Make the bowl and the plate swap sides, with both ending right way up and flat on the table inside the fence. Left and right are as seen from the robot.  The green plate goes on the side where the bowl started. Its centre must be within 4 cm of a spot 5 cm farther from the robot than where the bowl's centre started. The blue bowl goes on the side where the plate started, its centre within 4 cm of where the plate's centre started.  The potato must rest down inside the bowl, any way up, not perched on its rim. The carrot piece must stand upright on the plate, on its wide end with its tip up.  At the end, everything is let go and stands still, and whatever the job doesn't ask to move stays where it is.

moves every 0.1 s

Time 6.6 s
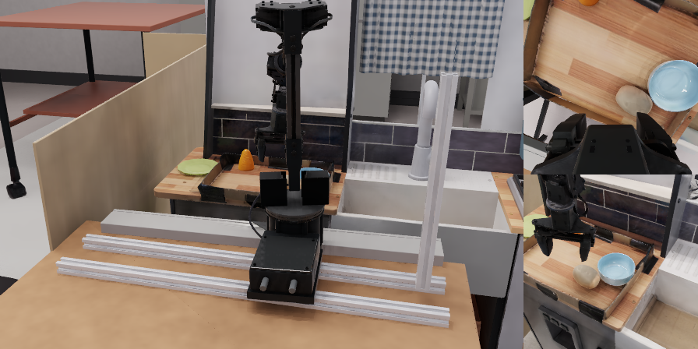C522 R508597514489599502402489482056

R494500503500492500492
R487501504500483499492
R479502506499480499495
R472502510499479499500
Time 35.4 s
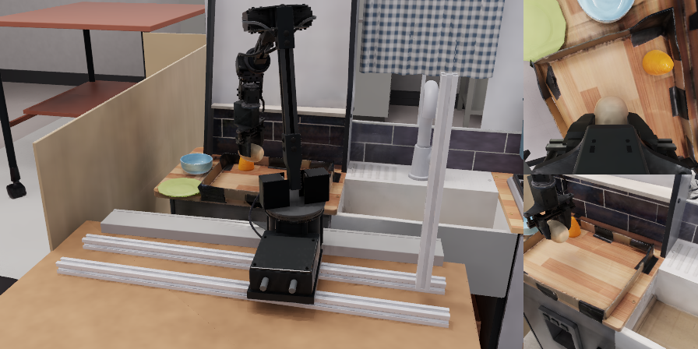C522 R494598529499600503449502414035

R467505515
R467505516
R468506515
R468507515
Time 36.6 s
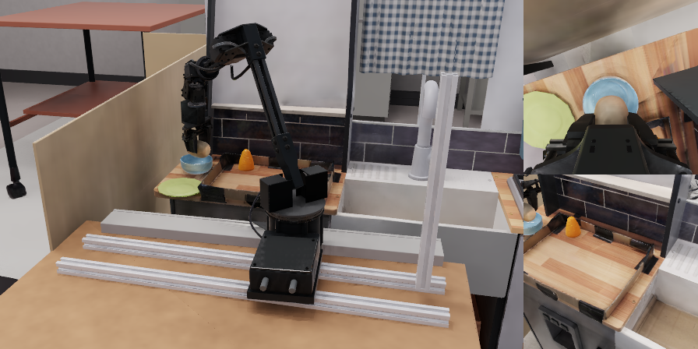C522 R465603545499600502450501414035

R496514501
R499512500
R499511500
R500509501
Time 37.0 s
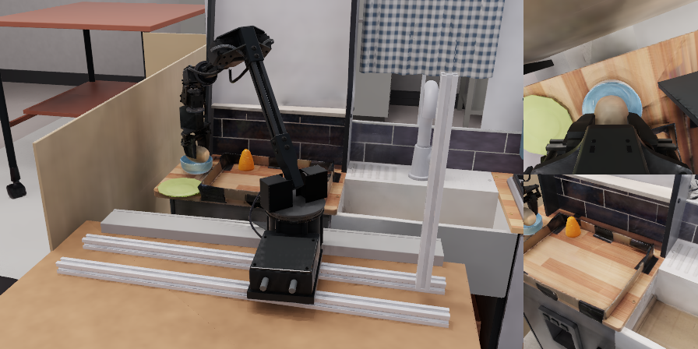C522 R464606545499600501450500413035

R500510500
R500512500
R500510499
R500507499
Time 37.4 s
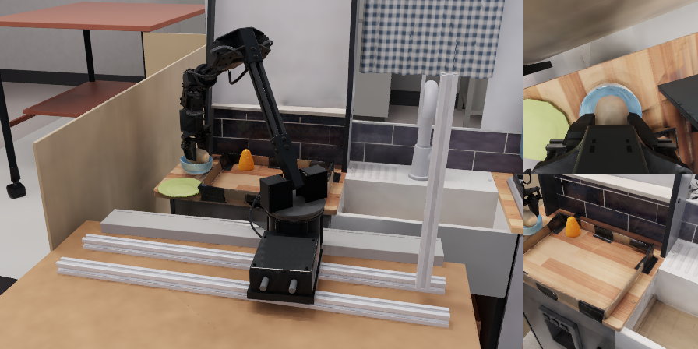C522 R464607546499600502450501413035

R500505500
R500505500
R500505499
R500505499
R500504499
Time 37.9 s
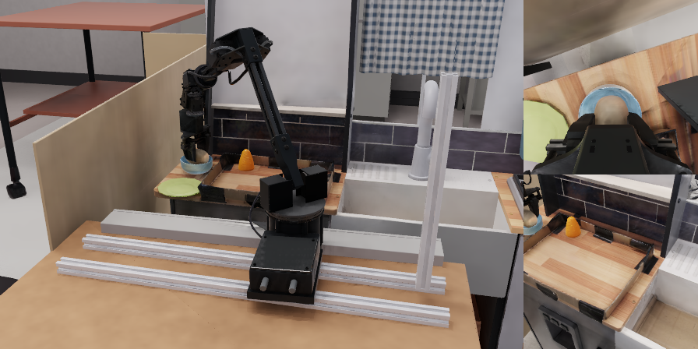C522 R464608546499600502450501413035

R501502499
hold
hold
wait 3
R500500500500500500514
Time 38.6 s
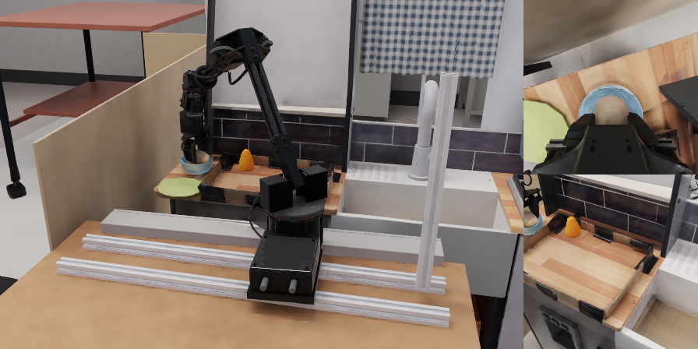C522 R464608546499600502450501413036

R500500500500500499511
R500500500499500500507
hold
hold
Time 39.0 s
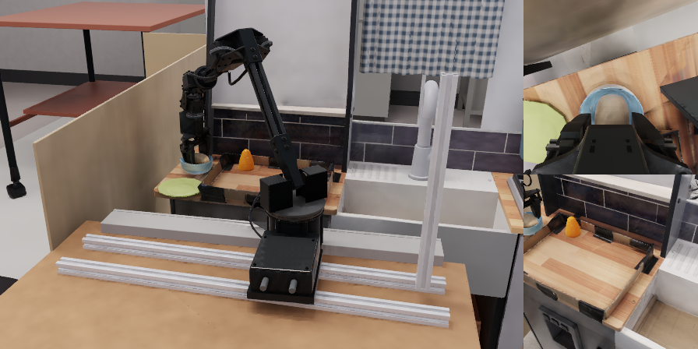C522 R464609546499600502450501413045

hold
R499488495504499499500
R498478488507498497500
R494480477510497496500
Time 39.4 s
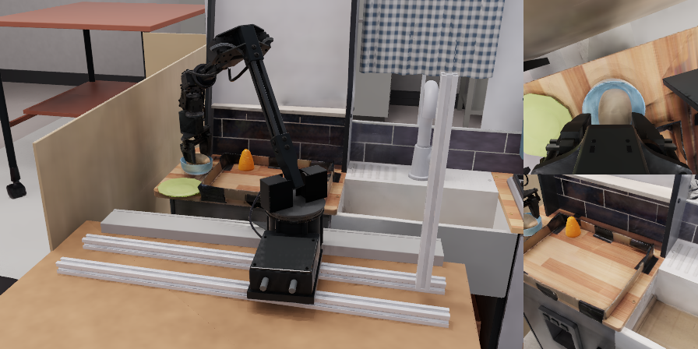C522 R465606543502600506450506414045

R490485469514495496500
R489490466512494496500
R489494465512494496480
R489497465513495496480
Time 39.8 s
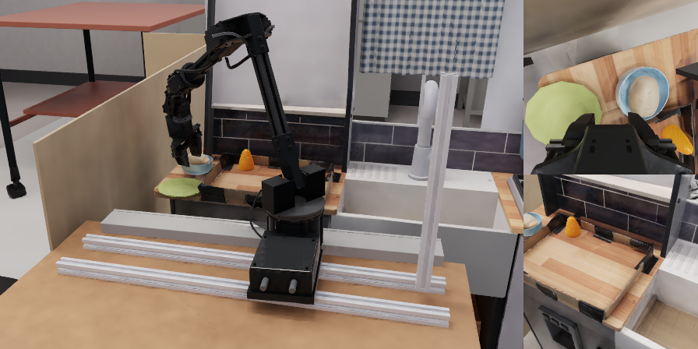C522 R462604531509597523455525414032

R490498464511494496488
R489498464511493495500
R488499464513494495500
R489500465512493496500
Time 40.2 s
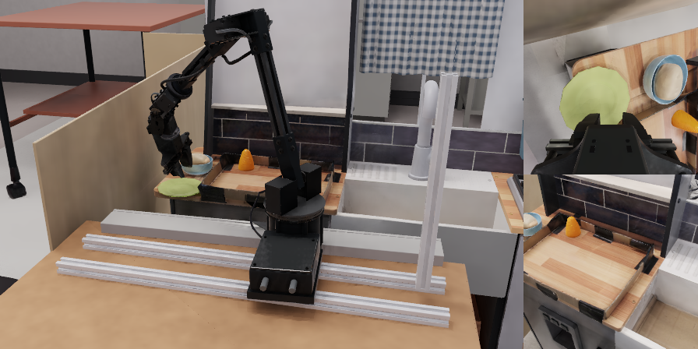C522 R460605517515591539461542418025

R489503467512492496500
R491504472512493495500
R492505476510494496500
R494508484511494495500
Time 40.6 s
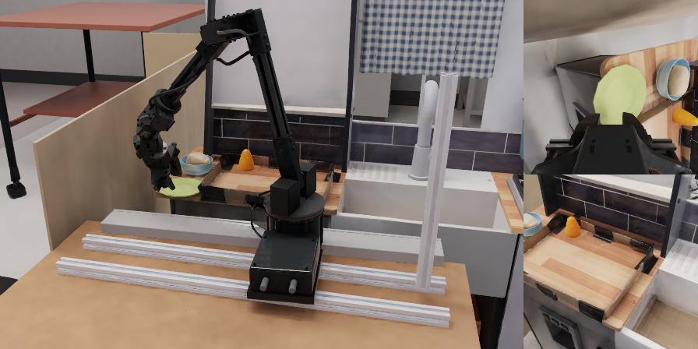C522 R456606508514582555468557424025

R498511489511495494500
R500512491509496494500
R500508494506497495500
R500506497507497495500
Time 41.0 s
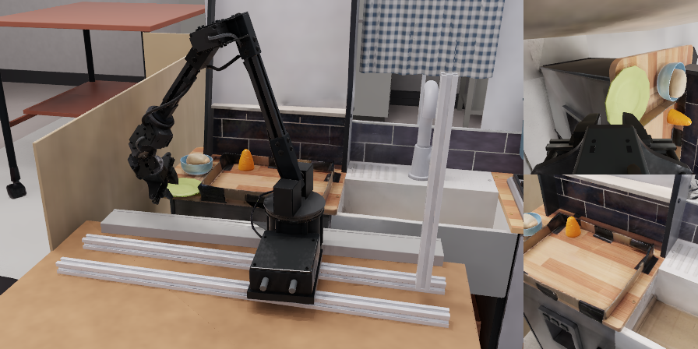C522 R455609506516574565475567430025

R501506499510497495500
R502508499510496494500
R502507498507497495500
R502506500510497494500
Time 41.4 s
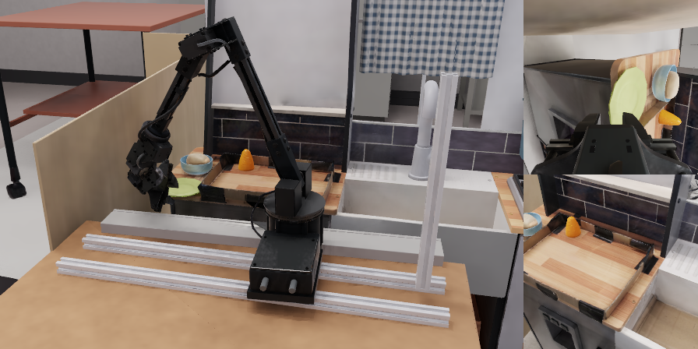C522 R455611506518564575481577439025

R501505501515495493500
R502506499510496494500
R501504497503498497500
hold
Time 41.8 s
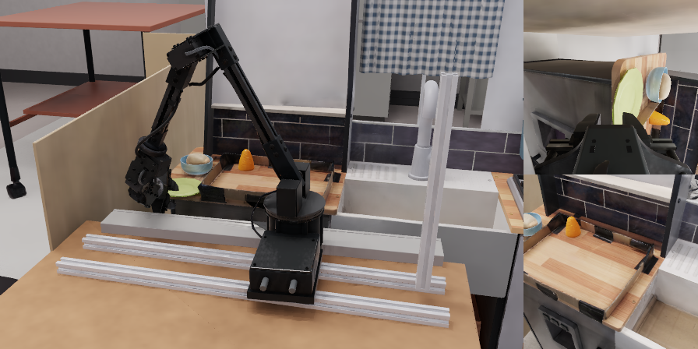C522 R456613506518555582487584447025

hold
hold
R502499501
hold
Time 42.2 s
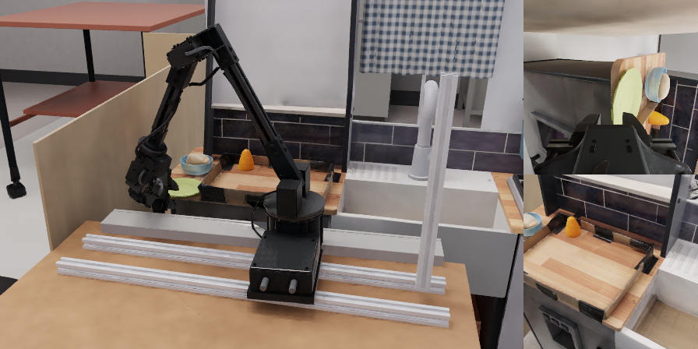C522 R456613506518554582488584447025

hold
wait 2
R499503507
R497506514
R499508516
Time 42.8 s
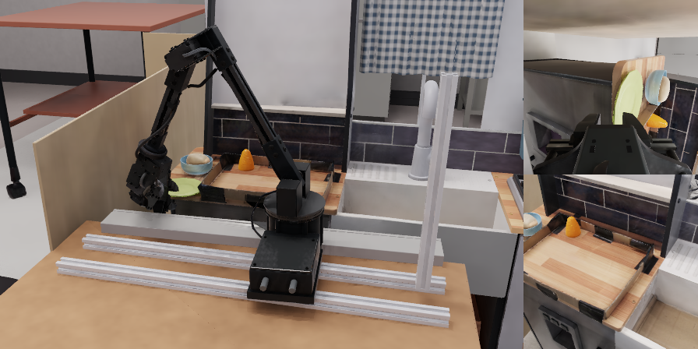C522 R456614508518553583491585448025

R501508515
R501505510499501501475
R499503505499501501475
R498501502499501501488
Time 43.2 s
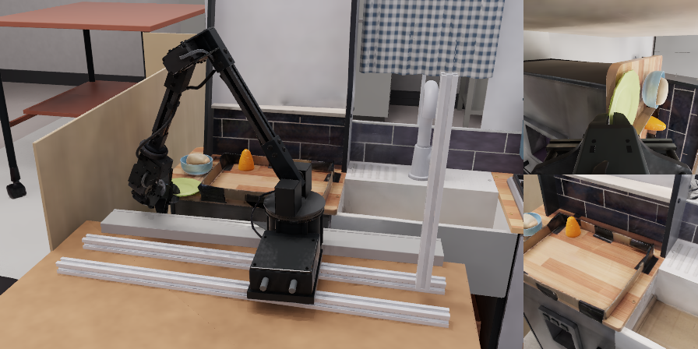C522 R456614511519551584490586449006

R499503500
R499504500
R499504501
R496498500
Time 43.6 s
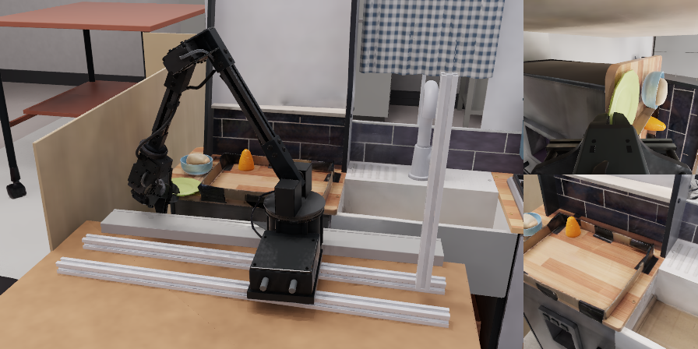C522 R456614511519551584490586450005

R493493499
R493483499
R494474499
R497469498
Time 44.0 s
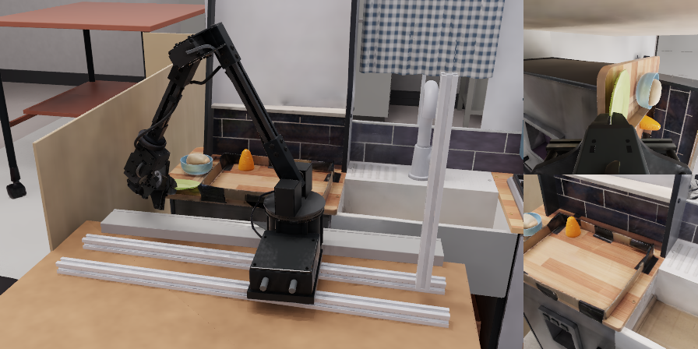C522 R455610511520554582491584447003

R499467499
R500478499
R500489500
R501495500
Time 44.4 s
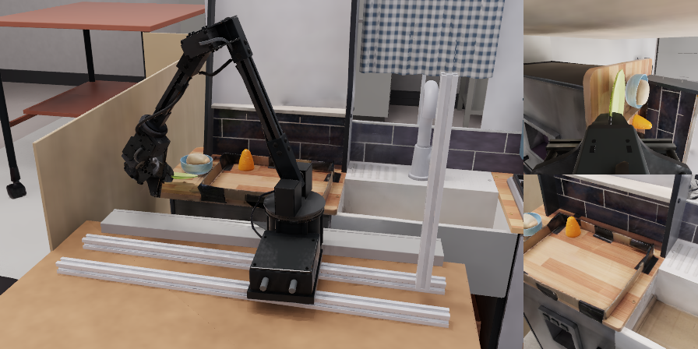C522 R453604511518555582489584446002

R502495500
R503495500
R502496500
R500496500
R501498500
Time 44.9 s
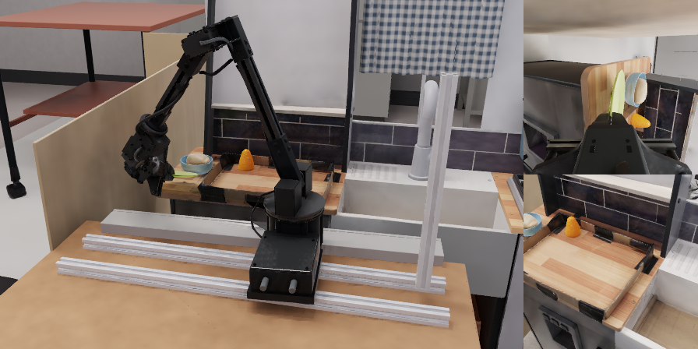C522 R454603511519554582489584447002

hold
hold
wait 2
R512491503499506500499
R523482506499511501499
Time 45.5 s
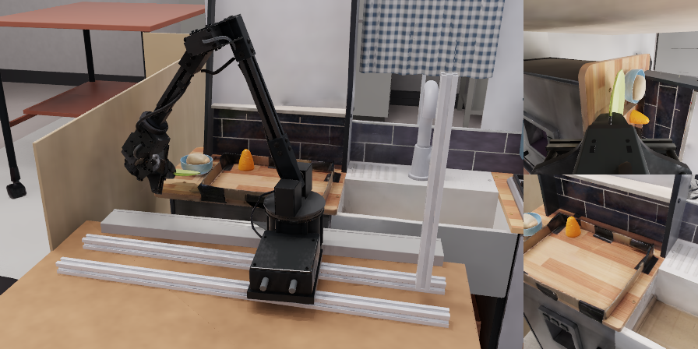C522 R455601511521555581487584447002

R531483510500512502499
R537490512499511501499
R541495512499511500499
R526497508499507501499
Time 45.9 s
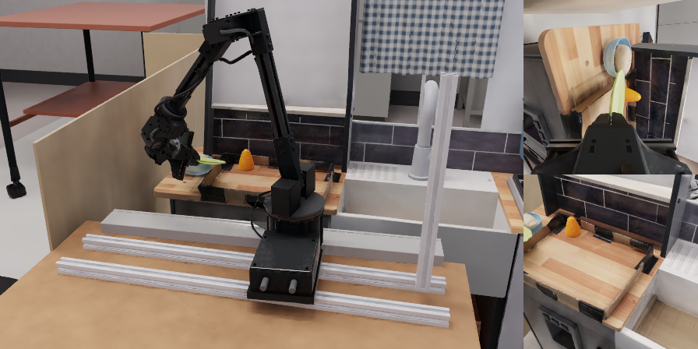C522 R468597515532555577479584449002

R525498508499507501499
R531501509499508501499
R538502511499510501499
R526502508499507501499
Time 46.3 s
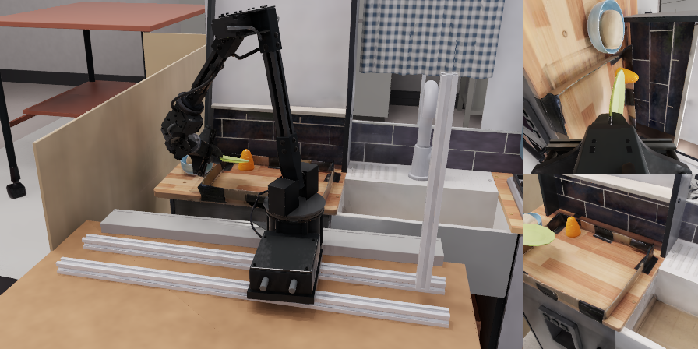C522 R480597518541556572474583450002

R526502508500507501499
R531503509499507502499
R538504511499510502499
R527502508500507501499
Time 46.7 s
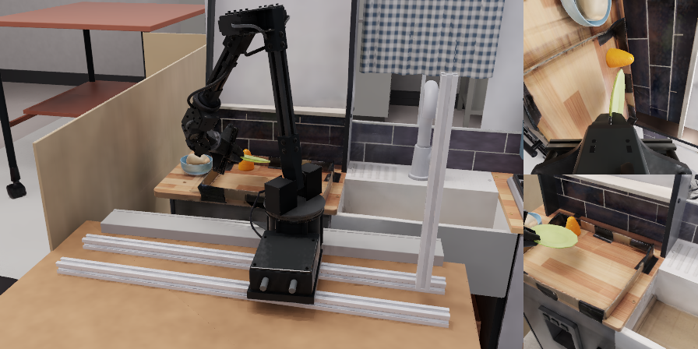C522 R491597521547557567469582452002

R526504508500507501499
R530507509499508502499
R539508510499511501499
R528506506499508501499
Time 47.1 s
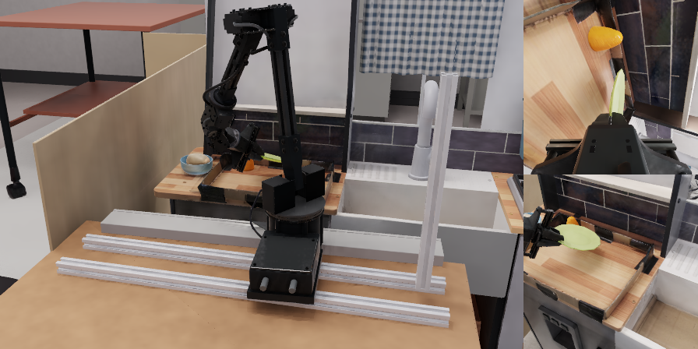C522 R501598525552558563463582456002

R527508506499508501499
R528511507498509501499
R531512506498510501499
R520508504499506501499
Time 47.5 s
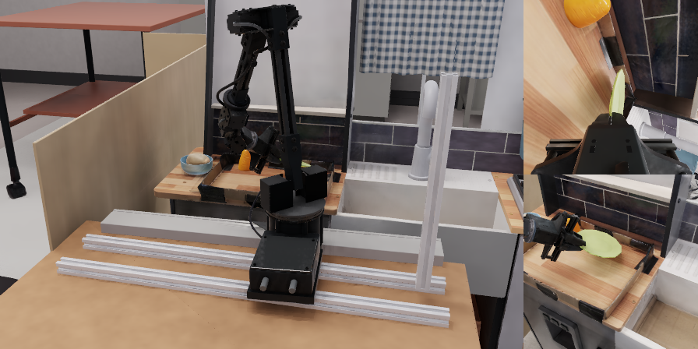C522 R511601527558559556458581459002

R515507504499506501499
R513508505499507501499
R514509504499508501499
R510507504499506501499
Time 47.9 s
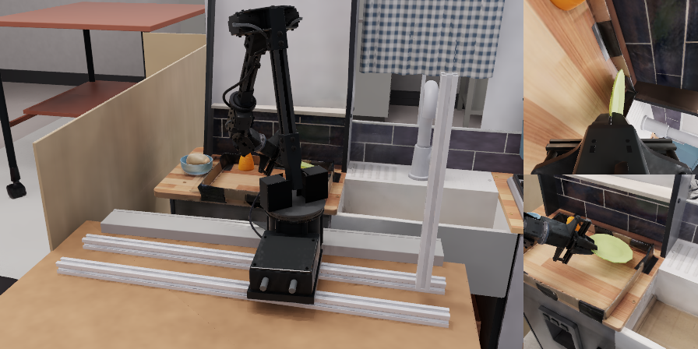C522 R516603528563560550455580461002

R507507504500503501499
R506508504
R505508504
R504507504
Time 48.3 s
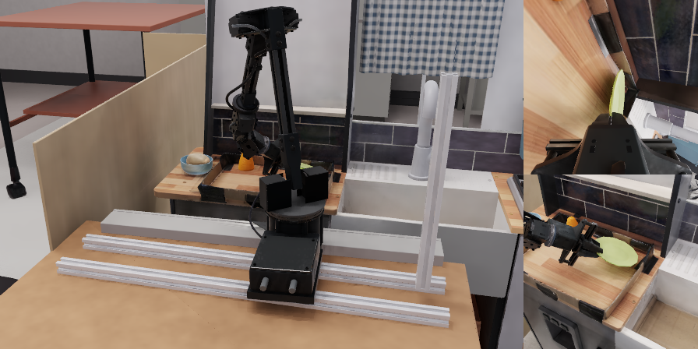C522 R518605529564560548454580462002

R504508504
R503508504
R502507503
R501504503
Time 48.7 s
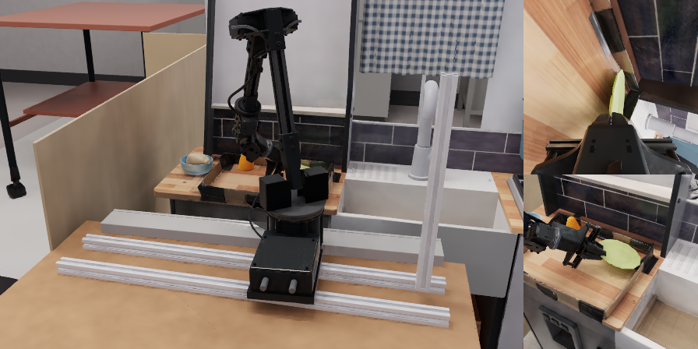C522 R519607529564560548454580462002

R500503502
R499502503
R499503502
R499503502
hold
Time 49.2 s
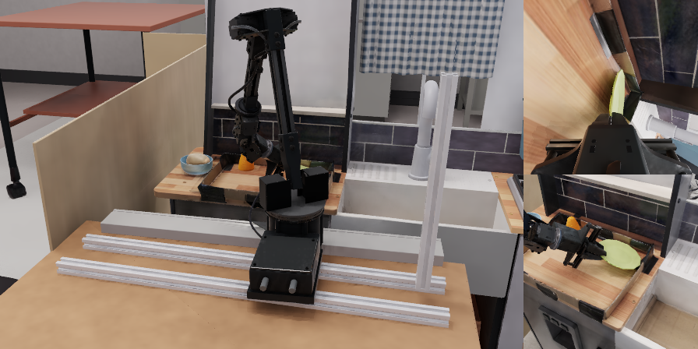C522 R519607530564560548454580462002

hold
hold
hold
R501501501500500500540
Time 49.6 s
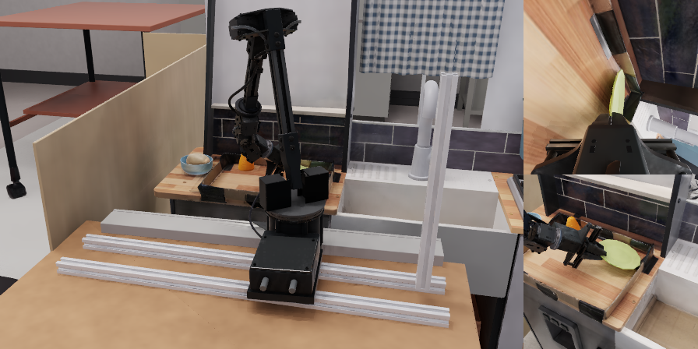C522 R519607530563560549454580462007

R502501502500500500540
R502502501500500500540
R501503500500500500522
R501502500500500501509
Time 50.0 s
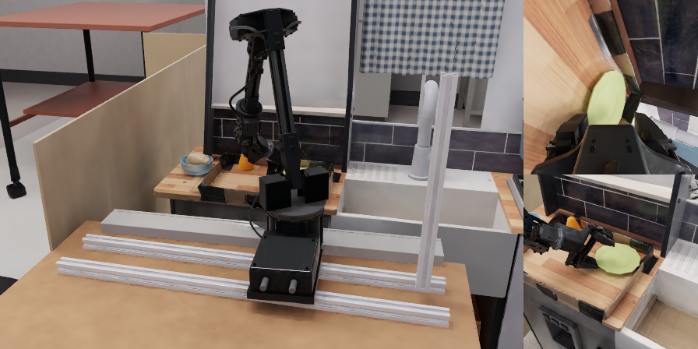C522 R520608531563560549453580462052

hold
R496500496
R490499492
R488494491499503503500
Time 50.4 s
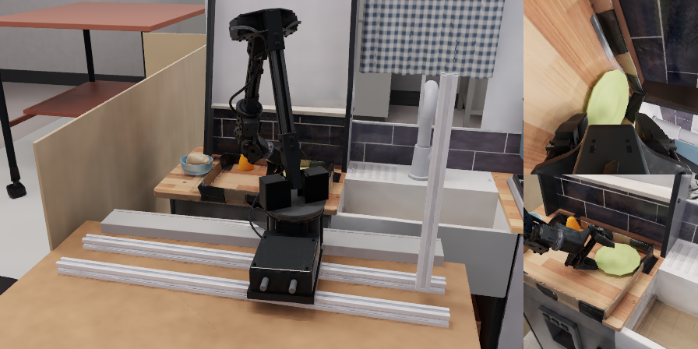C522 R519609529563562547450578463053

R488489490499505508500
R485480500500507511500
R482474508501509514500
R478476520502509515500
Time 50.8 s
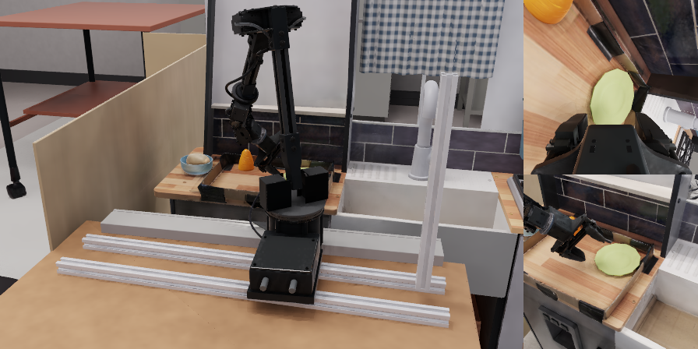C522 R513603530557573539434568469053

R476480526501509514500
R485488518500506508500
R484492518500506509500
R479496519498508512500
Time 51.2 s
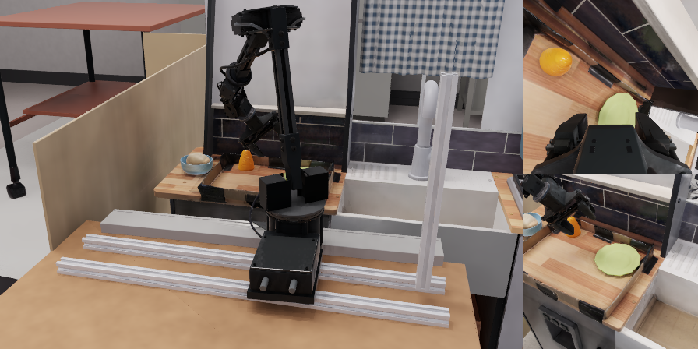C522 R505597539547581535421556477053

R484497517499506508500
R486501514499506508500
R484505513498508511500
R488504510498505508500
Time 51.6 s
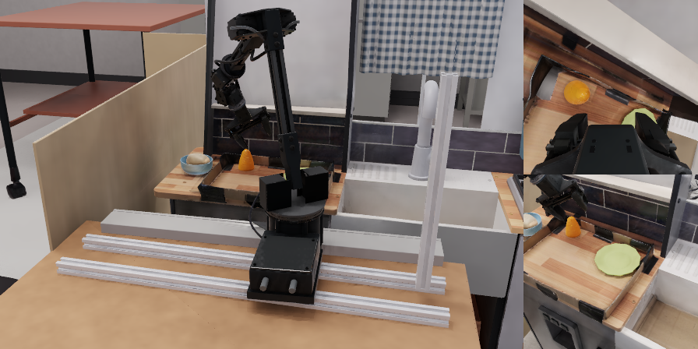C522 R497596546538587532412544485053

R490506507498505508500
R490507507498507511500
R493505506498506509500
R495506504498507509500
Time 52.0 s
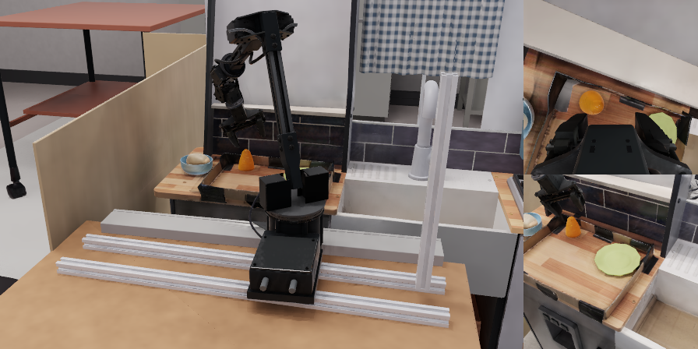C522 R494598548529592528406532492053

R495506503498507510500
R496506503498506509500
R497506503498507510500
R496507502498508512500
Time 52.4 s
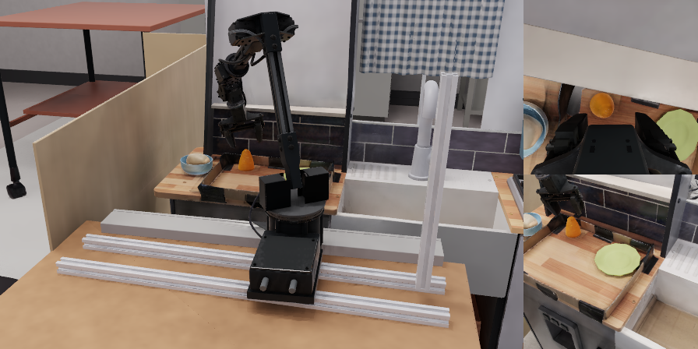C522 R492600549518596523402518502053

R498504502499506509500
R499504502500506510500
R497505501500508514500
R500504500499506509500
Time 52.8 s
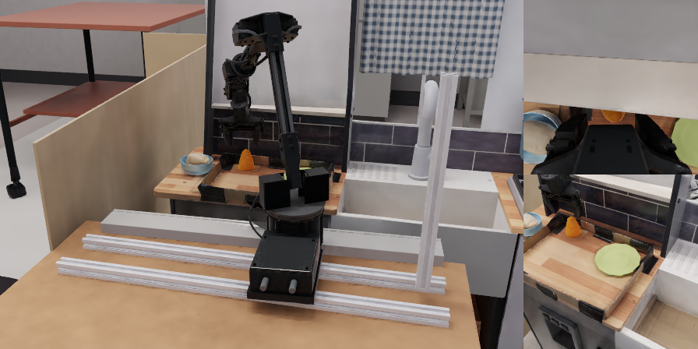C522 R490601551505597522401503511053

R503502499499502502500
hold
R499502498
R498502498
R499502498
R499501498
hold
R499508498
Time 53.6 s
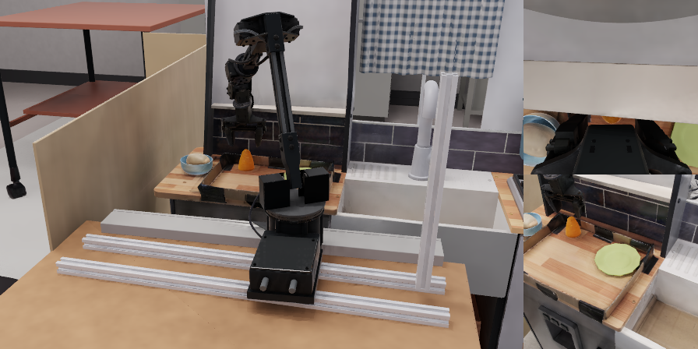C522 R491601551504597523401501513053

R499516497
R500522496
R500523496
R501519497
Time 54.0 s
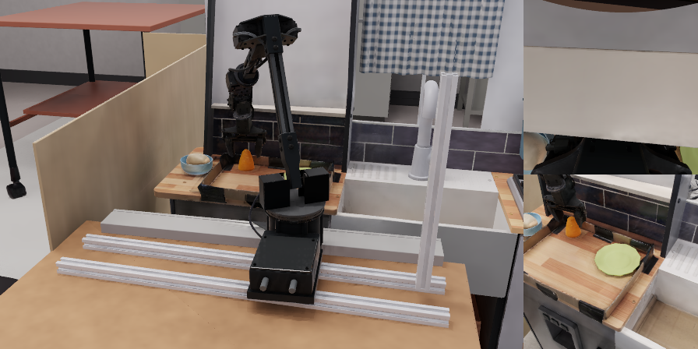C522 R491608551504597523401501512053

R501517497
R501510498499500500462
R501505498499500500462
R501502499499500499474
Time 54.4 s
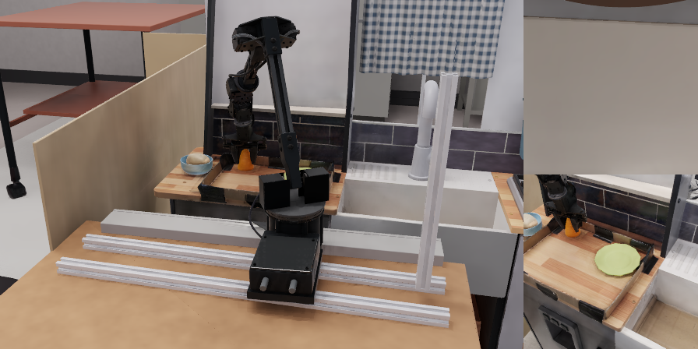C522 R491612551504597522401501512028

R500501499500501499487
R500501498500500500487
R501500499500500500488
hold
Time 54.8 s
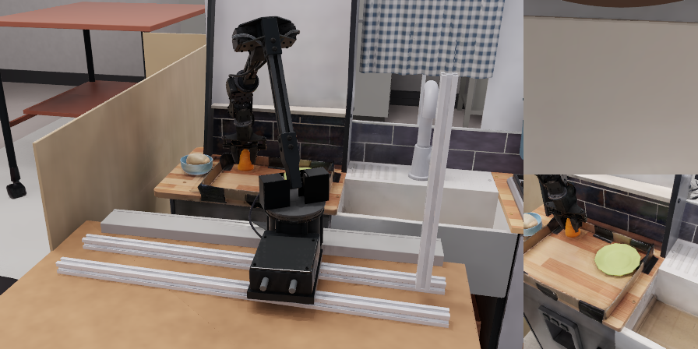C522 R491612551504597522401501512028

R500495498
R498489497
R498482496
R498477495
R499483497
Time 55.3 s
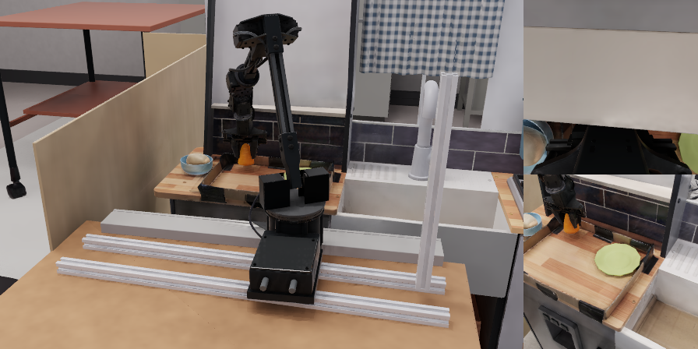C522 R491607549504597522401501513028

R500491499
R500497499
R500498499
R500498499
R500498499
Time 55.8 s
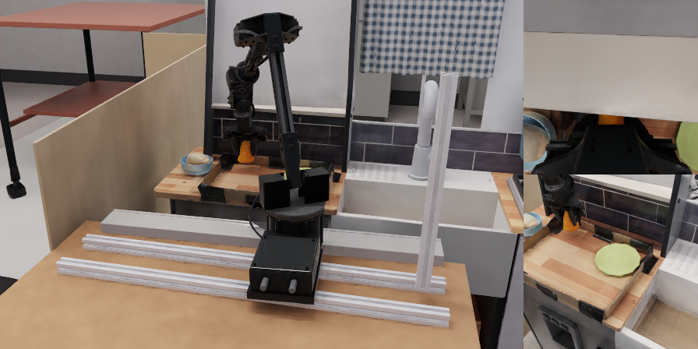C522 R491606549504597522401501513028

hold
R499498500
hold
hold
